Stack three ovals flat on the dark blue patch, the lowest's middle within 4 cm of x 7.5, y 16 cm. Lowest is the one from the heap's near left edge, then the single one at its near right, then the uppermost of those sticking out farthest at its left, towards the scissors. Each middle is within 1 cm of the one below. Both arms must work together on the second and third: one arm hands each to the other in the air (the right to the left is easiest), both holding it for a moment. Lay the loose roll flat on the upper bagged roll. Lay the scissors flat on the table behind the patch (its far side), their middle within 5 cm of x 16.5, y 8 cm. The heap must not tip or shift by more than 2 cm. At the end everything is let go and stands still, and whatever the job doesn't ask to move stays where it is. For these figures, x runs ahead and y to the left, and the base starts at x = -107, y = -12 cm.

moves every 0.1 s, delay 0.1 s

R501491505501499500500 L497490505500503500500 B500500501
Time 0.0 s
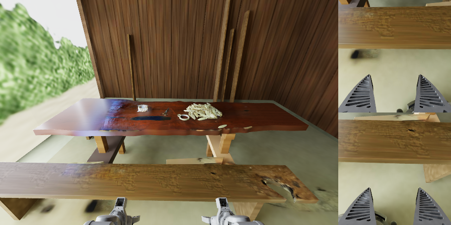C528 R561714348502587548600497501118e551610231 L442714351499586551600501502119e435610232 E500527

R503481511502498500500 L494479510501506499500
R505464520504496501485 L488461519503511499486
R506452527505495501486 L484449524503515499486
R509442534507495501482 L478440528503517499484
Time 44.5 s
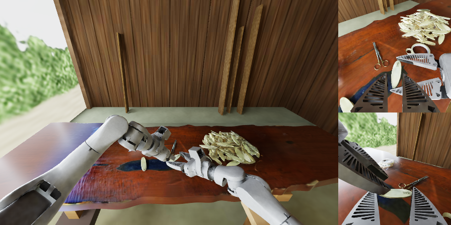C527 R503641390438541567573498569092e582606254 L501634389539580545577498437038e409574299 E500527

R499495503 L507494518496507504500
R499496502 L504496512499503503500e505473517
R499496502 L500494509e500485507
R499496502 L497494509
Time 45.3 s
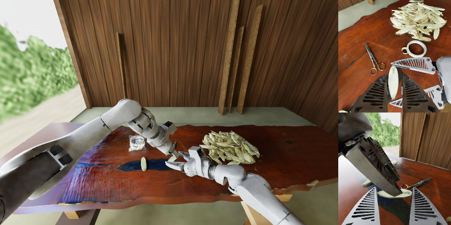C527 R502640390436540565571498570092e583605255 L505633393538585536571498430038e412557311 E500527

hold
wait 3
L501506503
L503512505
L502513507
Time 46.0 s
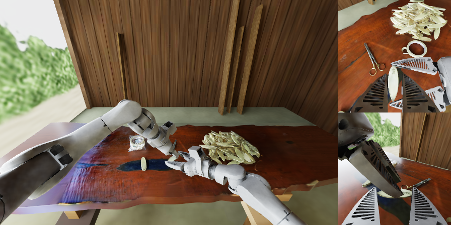C527 R502640390436540565571498571092e583605255 L505635394538585536571498430038e412557312 E500527

L503512506500500499500e499487505
L502507504e497483505
L498497507
L500498504
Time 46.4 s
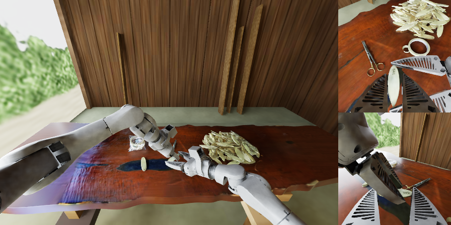C527 R502640390436540565571498571091e583605255 L506640395539585536571497430039e413554313 E500527

L501502501
L501501500500501500495e499491503
L501500500500501500495e499491502
L500495504501500500490
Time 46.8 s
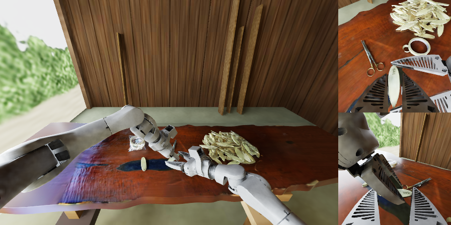C527 R502640390436540565571498571091e583605255 L506640395539585536571497430035e413552314 E500527

L501498501500500500490
L500499500500500500490
L500500500500500500490
L500500500500500500495
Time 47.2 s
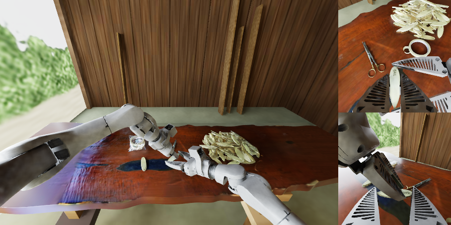C527 R502640390436540566571498571091e583605255 L506640396539585536571497430027e412551314 E500527

L500500500500500500495
L500500500500500500495
L500500500500500500505
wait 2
R500501500500499500519
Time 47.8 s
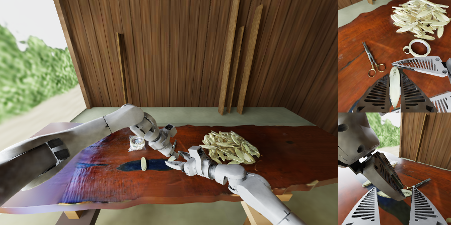C527 R502640390436540566571498571091e583605255 L506640396539585536571497430027e412551314 E500527

R500501500500499500519
R500500501500500500512
hold
hold
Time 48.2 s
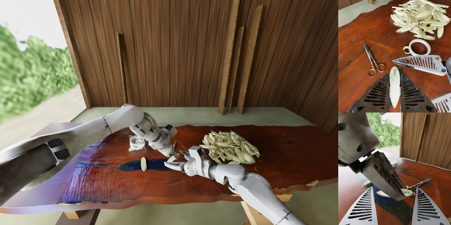C527 R502640390436540565570498571108e583605255 L506640396539585536571497430027e412551314 E500527

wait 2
R508496492
R516491484
R530491475
R538492469498501499500 Le498490502
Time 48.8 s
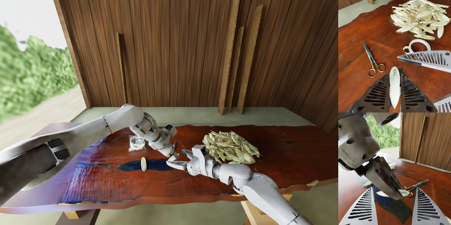C527 R507635388436539566571498571108e587604252 L506640396539585536571497430027e412551314 E500527

R549499476495502497495 L490499497500498500500e490490497
R555505484493503495495 L478492500501495500500
R560505491493504494490 L467500491500492500500
R560505492493503495490 L459507486499490500500
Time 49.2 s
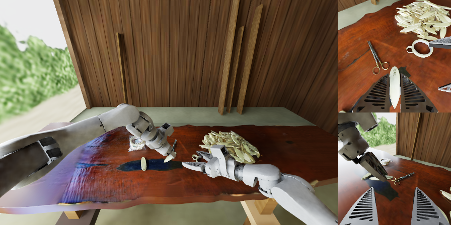C527 R528632382440545567574499567102e598599245 L500637396537584539574498433027e408549312 E500527

R561505493493504495490 L456513484499489500500
R563506494493504494490 L456516484499489500500
R562506493493504495490 L458518482498489500500e475501475
R563505494493505495490e515487499 L459518483498489501500e478499476
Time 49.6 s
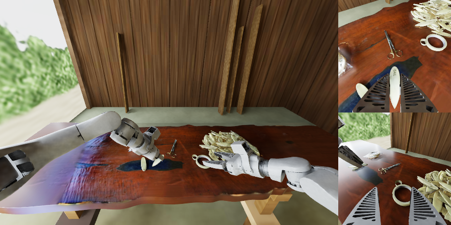C527 R553631381447554566578499563084e606593244 L483640392531584544584498446027e397551302 E500527

R563506494493504495490e514487502 L468514487499491501500
R564505495493504494490 L477511489499494500500
R563504496493505494490 L490508492499497499500
R560503496493505495490 L498505494
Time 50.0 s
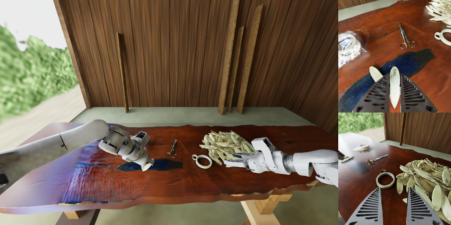C527 R578631380455562564581499558068e613587245 L471644388525584547589499455027e391551295 E500527

R545503496495503496490 L502503495
R532502498497502497490 L502503495
R517502498498501498493 L503503496
R508501499 L503503496
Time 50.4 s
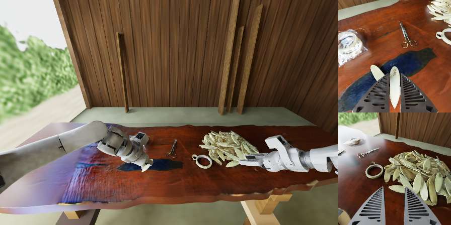C527 R593631379460568562584499555052e617582247 L470644388525584547590498456027e390551294 E500527

R503500500 L502502496
R503500500 L501501498
R503500500
R503501500
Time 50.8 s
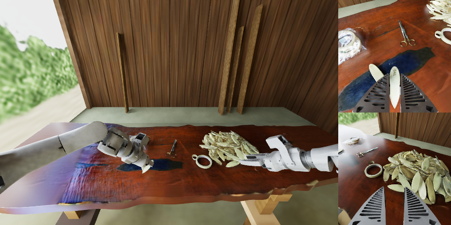C527 R594631379461568562584499555051e617581247 L471645387525585547590497456027e390551294 E500527

hold
hold
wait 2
L495501507
L491503515
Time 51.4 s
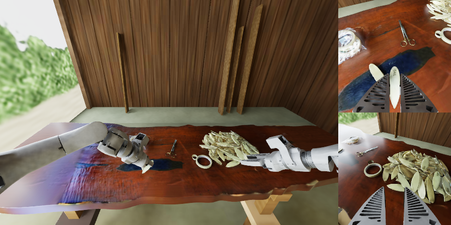C527 R594631379461569561584498555051e617581247 L471645387526585547590497456027e390551295 E500527

L485504521
L485504520
L485505520
L485505520
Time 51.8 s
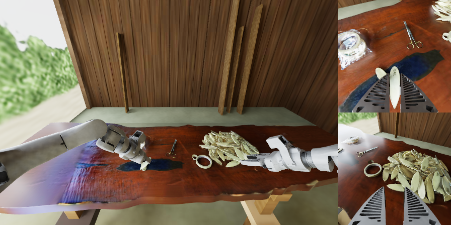C527 R594631379461569561584498555051e617581247 L466646394526585547590497456027e391550296 E500527

L489507514
L493510509
L497508504
L499504503
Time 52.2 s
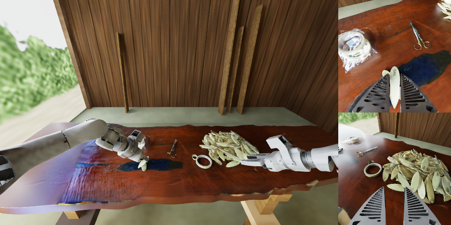C527 R594631379461569561584498555051e617581247 L462650399526585546590497456027e393550298 E500527

L500503501
L499504501
L499503501500501501514
L499502500500501501511
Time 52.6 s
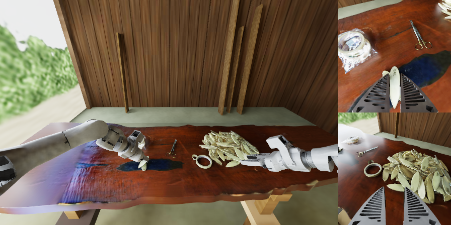C527 R594631379461569561584498555051e617581247 L462650399526585547590497456029e393551298 E500527

L499501500500500500506
L498501500
hold
hold
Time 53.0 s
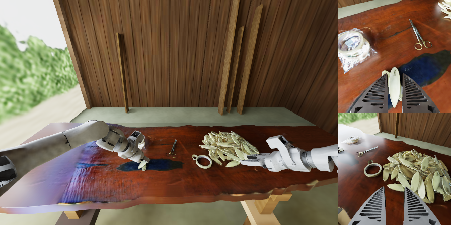C527 R594631379461569561584498555051e617581247 L462651399526585547589497455037e393551298 E500527

hold
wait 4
L498490496
L495479491
L516476487501504499508
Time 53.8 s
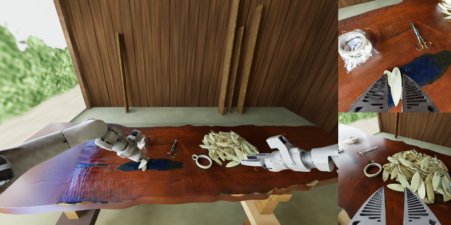C527 R594631379461569561584498555051e617581247 L461648399526585547590497456037e392550298 E500527

L535477488502507498508
L554484490503509497505
L565491494504510496500
L570495495505511496500
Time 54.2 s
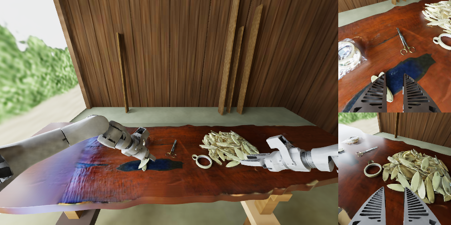C527 R594631379461569561584498555051e617581247 L475641395532582547585497448044e393550298 E500527

L572496495505511495500e523521515
L573496495504512495495e526522515
L572500491503512495495
L570501491503511496490
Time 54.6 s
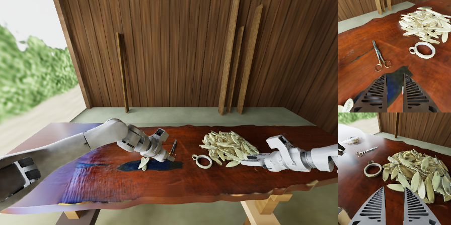C527 R594631379461569561584498555051e617581247 L502640394543577546576497435041e402557304 E500527

L571498494504511495492
L571495497505511495495
L570496496504510495500
L567501496504510495500e537513512
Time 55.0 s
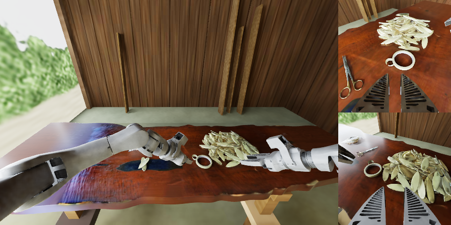C527 R594631379461569561584498555051e617581247 L528642391554572543565496424030e414561310 E500527

L565504497504510496500e538513509
L550507493502508497500
L536504494502505497500
L519500499501502498500
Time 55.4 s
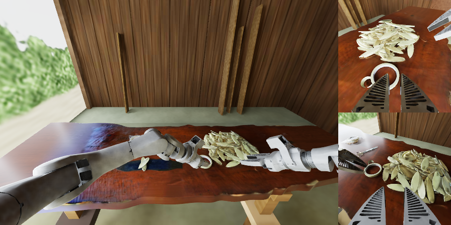C527 R594631379461569561584498555051e617581247 L549644390562568539555498417030e426565314 E500527

L509498499
L503498499
L503498499
L503497499
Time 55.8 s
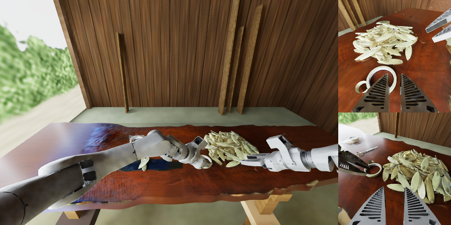C527 R594631379461569561584498555051e617581247 L552644390563567539555497416030e429566314 E500527

L503497499
L502498499
L502499499
L502499499
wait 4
L502506501
L504513502
L503516504
L503517504
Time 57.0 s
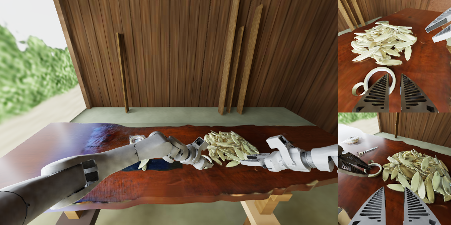C527 R594631379461569561584498555050e617581247 L554647390564567539554497416030e430566315 E500527

L502513502
L500509501
L499507501
L499507501
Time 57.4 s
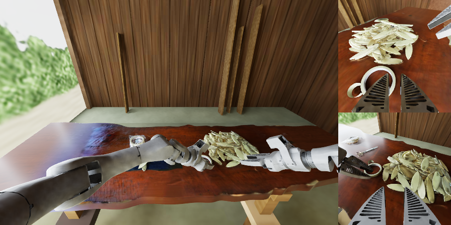C527 R594631379461569561584498555050e617581247 L555650391564567539554497416030e433567315 E500527

L499505500500500501495
L498504500500500501495
L498504501500500500490
L497504501500500501490
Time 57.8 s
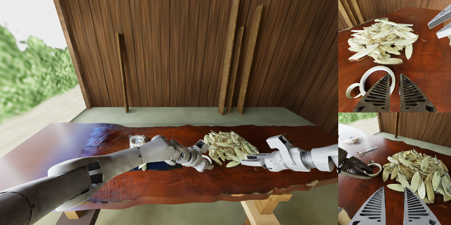C527 R594631379461569561584498555050e617581247 L556651391564567539554497416022e433567315 E500527

L497504500500500501490
L498503500500500501493
L498502500500500500495
L499501500500500500495
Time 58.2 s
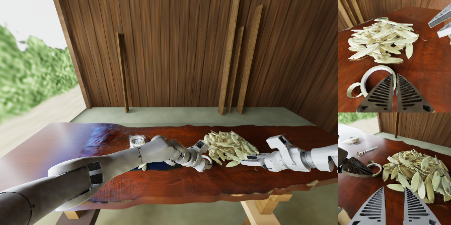C527 R594631379461569561584498555050e617581247 L555651391564567539554497416008e434567315 E500527

L499501500500500500495
L499501500500500500495
L499501500500500500505
hold
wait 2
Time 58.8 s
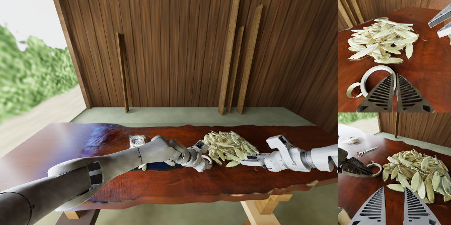C527 R594631379461569561584498555050e617581247 L555651391564567539554497416007e433567315 E500527

L498489500
L497477501
L481469511500496500500
L463467520501493500500
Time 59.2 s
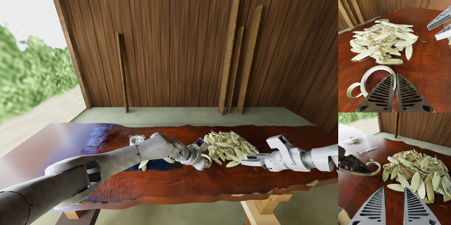C527 R594631379461569561584498555050e617581247 L553646392563567539555497417007e431566315 E500527

L449476525500491500500
L443484527500490500500
L439492528500489500500e470503485
L439498527500489500500e473505484
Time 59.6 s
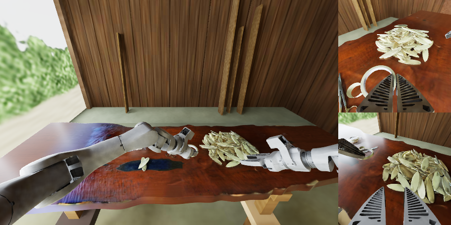C527 R594631379461569561584498555050e617581247 L533637403557567548566498425007e419563312 E500527

L440505524499490500500
L440502526499489500500
L440499529500489499500
L440500529500489499500
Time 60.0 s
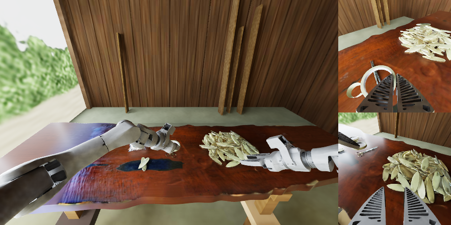C527 R594631379461569561584498555050e617581247 L508637414549567556576498435007e410563307 E500527

L439500529500489499500
L440498529500489499500e489501491
L441498529500489499500e492501493
L441505525499489500500
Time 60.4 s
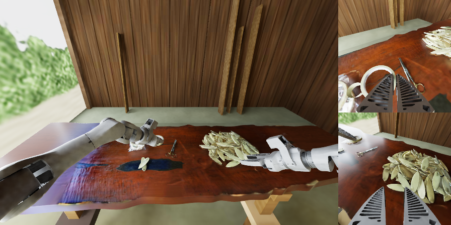C527 R594631379461569561584498555050e617581247 L483636426540566563585498448007e404562304 E500527

L440504527500489500500
L439502531501489500500
L450503528501491500500
L461505523501492500500
